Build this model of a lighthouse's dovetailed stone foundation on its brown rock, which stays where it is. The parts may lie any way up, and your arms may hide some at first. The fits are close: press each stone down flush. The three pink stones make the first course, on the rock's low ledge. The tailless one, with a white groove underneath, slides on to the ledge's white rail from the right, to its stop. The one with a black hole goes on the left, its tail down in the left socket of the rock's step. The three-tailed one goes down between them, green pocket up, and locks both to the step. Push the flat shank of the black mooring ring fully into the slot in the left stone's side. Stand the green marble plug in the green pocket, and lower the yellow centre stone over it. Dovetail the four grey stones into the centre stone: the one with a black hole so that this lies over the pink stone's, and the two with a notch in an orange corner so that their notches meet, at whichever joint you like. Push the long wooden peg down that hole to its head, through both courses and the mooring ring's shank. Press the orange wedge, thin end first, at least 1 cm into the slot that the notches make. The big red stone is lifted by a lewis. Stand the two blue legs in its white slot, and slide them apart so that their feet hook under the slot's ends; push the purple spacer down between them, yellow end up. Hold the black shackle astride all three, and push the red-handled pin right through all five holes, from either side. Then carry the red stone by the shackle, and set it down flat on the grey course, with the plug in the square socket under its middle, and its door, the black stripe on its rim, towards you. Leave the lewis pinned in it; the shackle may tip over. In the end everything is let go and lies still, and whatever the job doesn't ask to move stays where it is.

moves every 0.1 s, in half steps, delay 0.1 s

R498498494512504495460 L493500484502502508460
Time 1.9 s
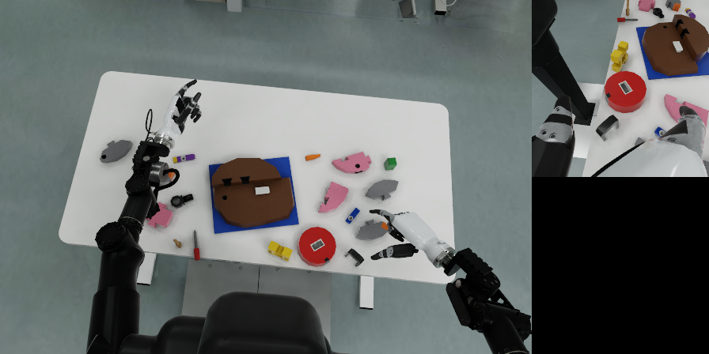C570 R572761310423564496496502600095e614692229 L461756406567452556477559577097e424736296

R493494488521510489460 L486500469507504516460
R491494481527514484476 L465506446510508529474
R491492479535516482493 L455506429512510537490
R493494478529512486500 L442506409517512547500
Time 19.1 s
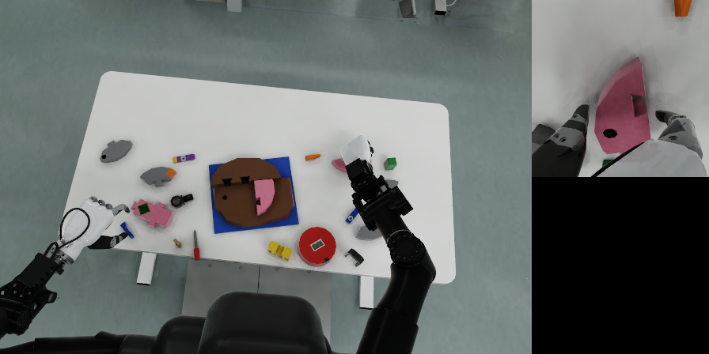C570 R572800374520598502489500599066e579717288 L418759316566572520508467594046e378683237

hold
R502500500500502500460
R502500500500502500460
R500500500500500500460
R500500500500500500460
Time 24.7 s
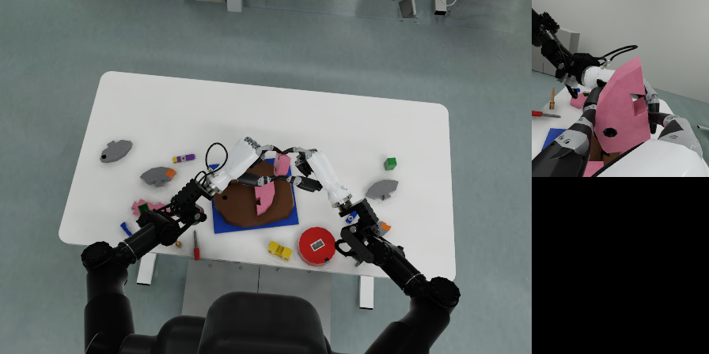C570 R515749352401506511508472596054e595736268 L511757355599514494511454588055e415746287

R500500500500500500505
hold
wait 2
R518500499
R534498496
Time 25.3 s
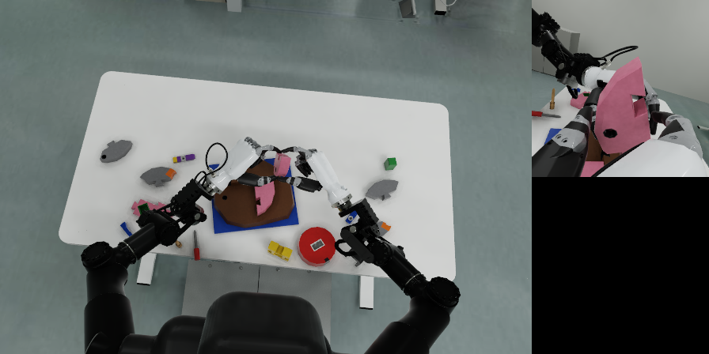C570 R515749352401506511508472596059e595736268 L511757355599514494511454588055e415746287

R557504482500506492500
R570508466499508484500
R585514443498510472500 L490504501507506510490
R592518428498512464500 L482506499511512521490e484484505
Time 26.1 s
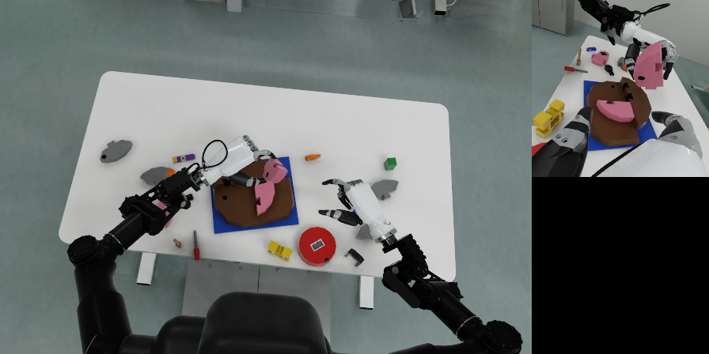C570 R542753330410539521509469595060e613714243 L504761354588544482541448575055e409737290

R597518420499516460500 L426514505541538572490
R591518422498514462500 L428512502541538572490
R574516435496512468500 L434510502538536566490
R561512450498510474500 L440508502536534562490
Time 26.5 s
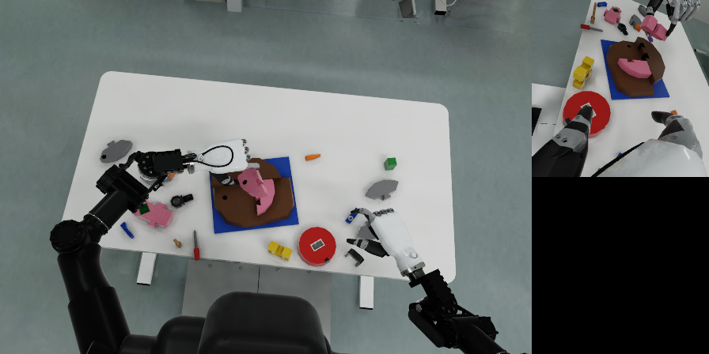C570 R560757314426561528509467594060e614696230 L489766353547586481583465543055e407720295

R546508463499506482500 L452506501529528550490
R534504474499506486500 L464498502525524541490
R521492487505504490500 L474500502518518529490
R514478501511502491500 L482500499513514521490
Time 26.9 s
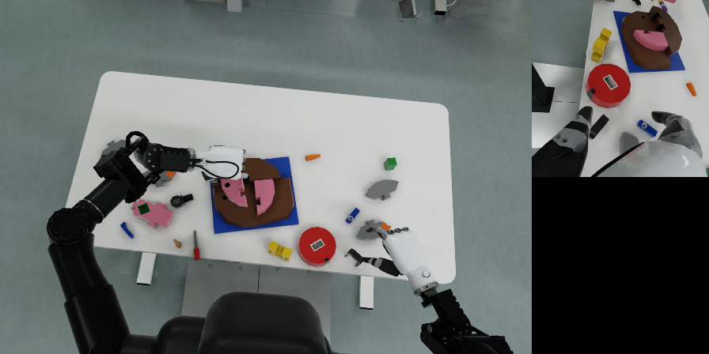C570 R569762304435571528510472595060e612687225 L480768352512599493597490521055e409704298

R505470516514498495500 L486502499509510517490
R501476518510498497500 L488502499507506514490
R502494506 L494502498504504508490
Le506484500
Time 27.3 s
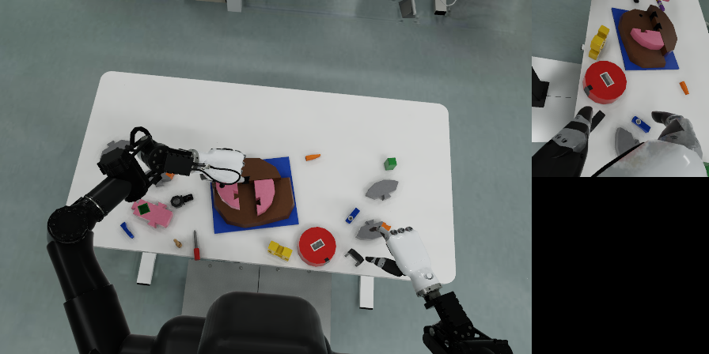C570 R569759305437572531508467594060e611687222 L477769352500600499599500513055e411699298

Le506486500
L500496502
hold
hold
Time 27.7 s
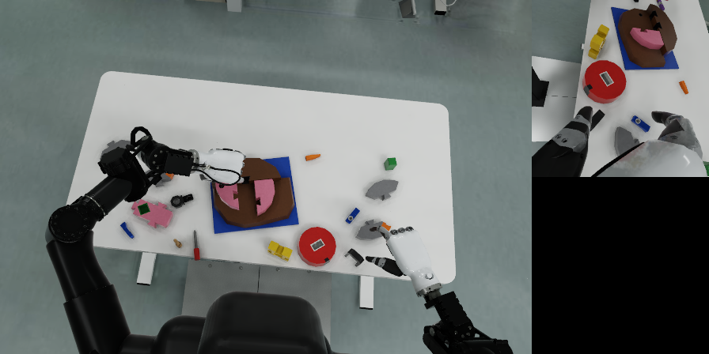C570 R570759305438572531508467594060e611687222 L477769352499600500599501513055e411698298

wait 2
L498516502
L498534502
L498550500502498500490
L498558500e512514507
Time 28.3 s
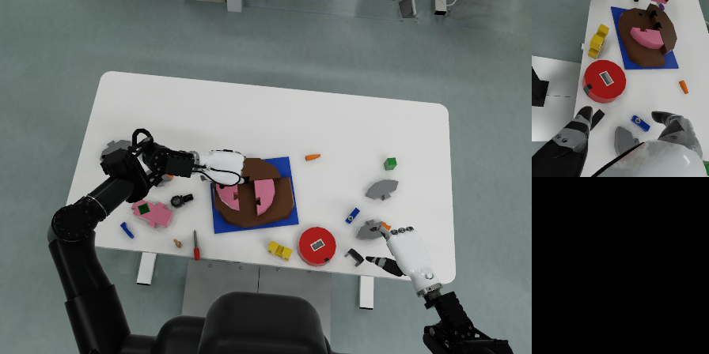C570 R570759305438572531508467594060e611687222 L477773353500600501599500514055e412699298

L498554498e519512509
L498546500
L502534500
L498530498
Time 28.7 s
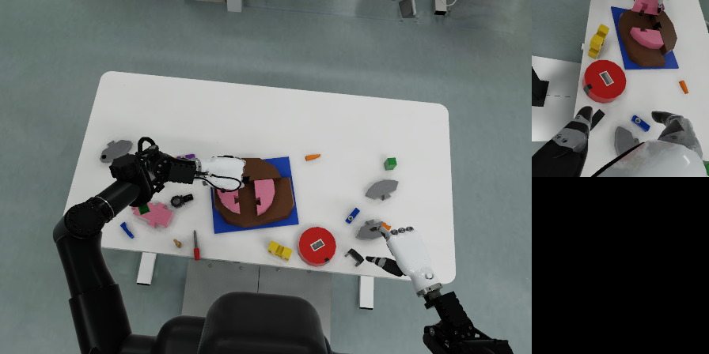C570 R570759305438572531508467594060e611687222 L477782353500600501599500514055e414702300

L500522500
L498520500
L498514500
L498506500
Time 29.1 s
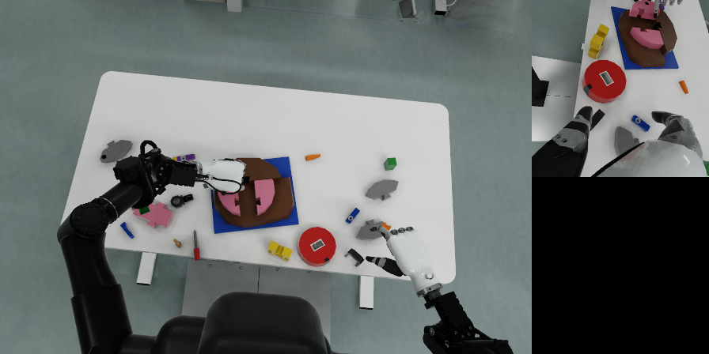C570 R570759305438572531508467594060e611687222 L477786353500600501599500514055e415705300

hold
hold
L498508500502500502490
L498514502
L498516502
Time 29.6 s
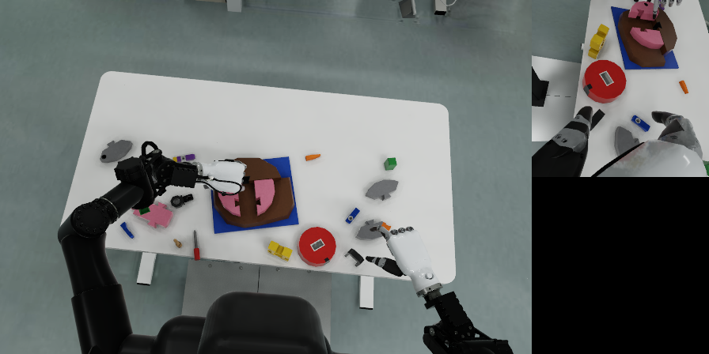C570 R570759305438572531508467594060e611687222 L477787353499600502599500514055e416705300

L498516502
L498516502
L498516502
L498510502
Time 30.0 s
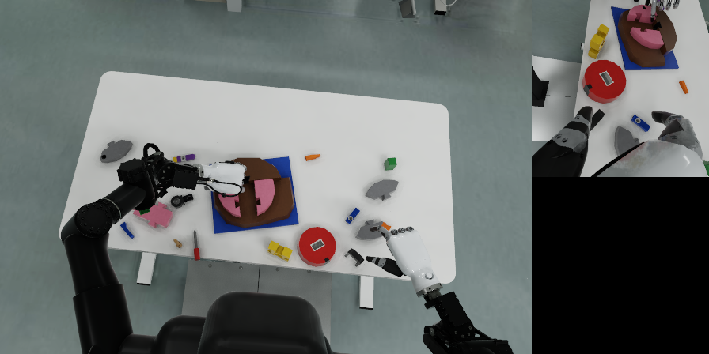C570 R570759305438572531508467594060e611687222 L477790353499600502599500514055e416707301

L498506502
L498506502
L498506502
L498506500
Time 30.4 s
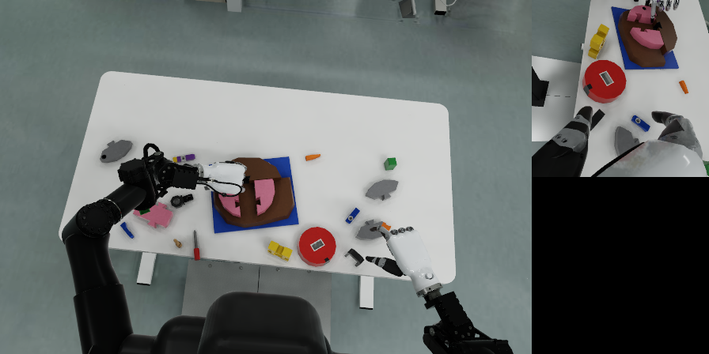C570 R570759305438572531508467594060e611687222 L477791353499600502599500514055e417708301

L498506500
L498506500
L498506500
L498506500
L498506500
L498506500
L498506500
L498506500
L498506500500500500520
L498506500500500500520
L498506500500500502517
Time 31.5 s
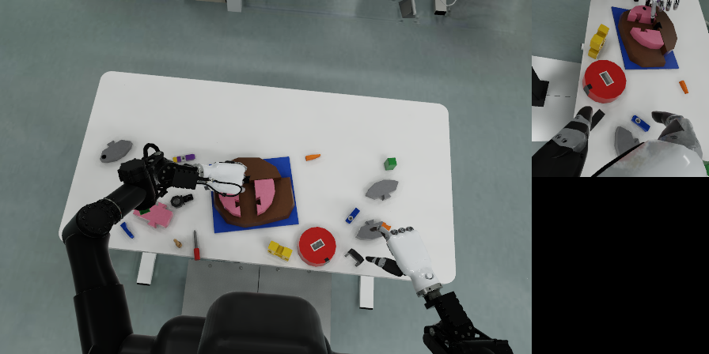C570 R570759305438572531508467594060e611687222 L477791353500600502599500514060e417708301

L498502500500500502505
hold
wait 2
L498482500
L498466498
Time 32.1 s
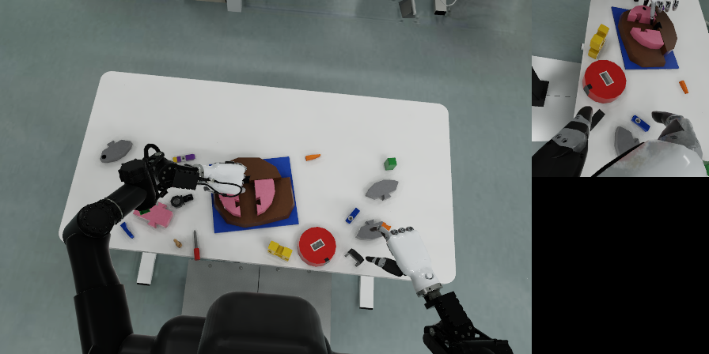C570 R570759305438572531508467594060e611687222 L477791353499600502599501514067e416707300

L473456492500486498500
L451452487500474498500
L417456479500458500500
L396462472500446500500
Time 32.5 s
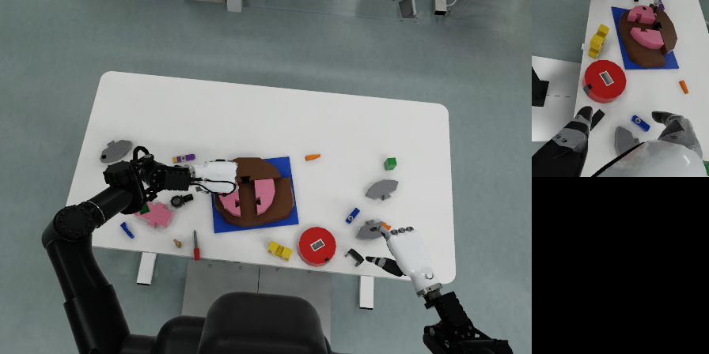C570 R570759305438572531508467594060e611687222 L470783350499600502596501527067e408700296

L384474467500442498500
L384484467500442498500
L381496463498440498500
L381502463498440498500
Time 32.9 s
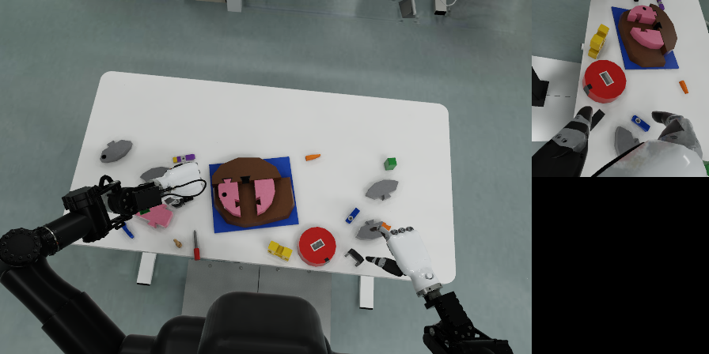C570 R570759305438572531508467594060e611687222 L447779344499600501577500564067e391694282

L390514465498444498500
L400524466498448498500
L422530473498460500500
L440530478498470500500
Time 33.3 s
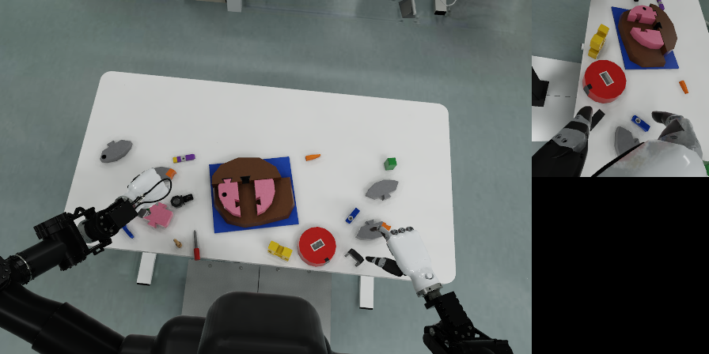C570 R570759305438572531508467594060e611687222 L426782338500600500547500588067e382694270

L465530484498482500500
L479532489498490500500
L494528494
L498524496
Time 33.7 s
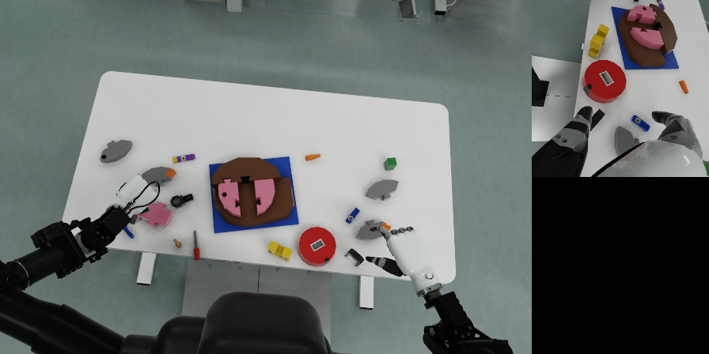C570 R570759305438572531508467594060e611687222 L419787336499600500536500593067e381695269

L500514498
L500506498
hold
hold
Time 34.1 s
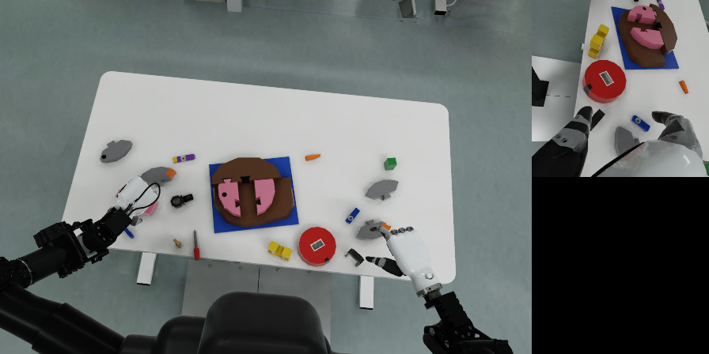C570 R570759305438572531508467594060e611687222 L419790335499600499535501594067e382696270

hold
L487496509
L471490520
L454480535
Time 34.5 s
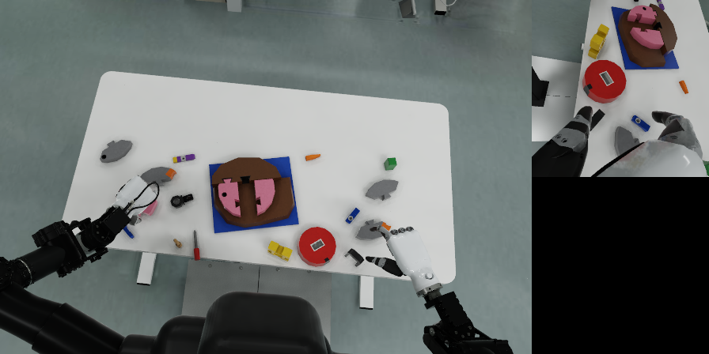C570 R570759305438572531508467594060e611687222 L417789336500600499536501593067e381696270

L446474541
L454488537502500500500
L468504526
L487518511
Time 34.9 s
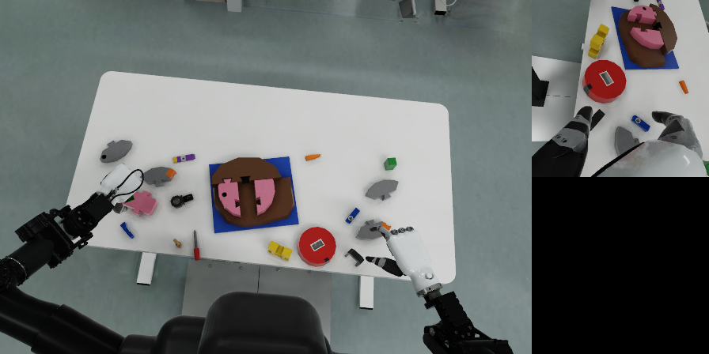C570 R570759305438572531508467594060e611687222 L409786343500600500536501593067e381695269

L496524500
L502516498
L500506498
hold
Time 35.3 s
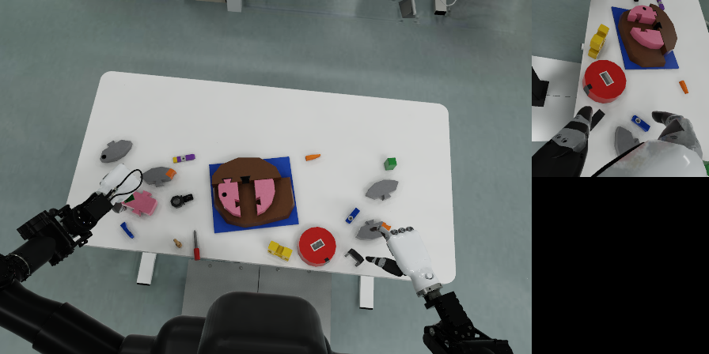C570 R570759305438572531508467594060e611687222 L407790344500600499536501593067e382697271

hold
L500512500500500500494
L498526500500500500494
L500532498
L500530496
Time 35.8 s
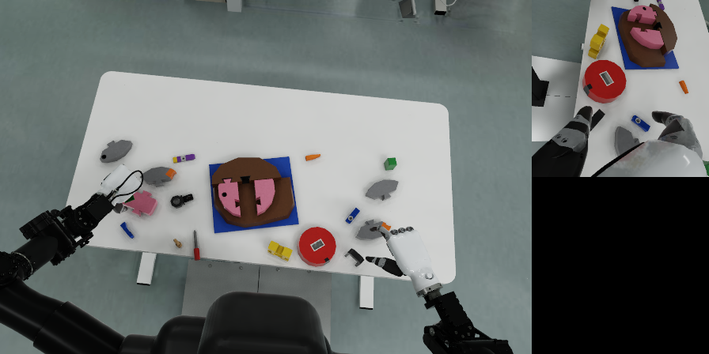C570 R570759305438572531508467594060e611687222 L407793344500600500536500593066e382698272

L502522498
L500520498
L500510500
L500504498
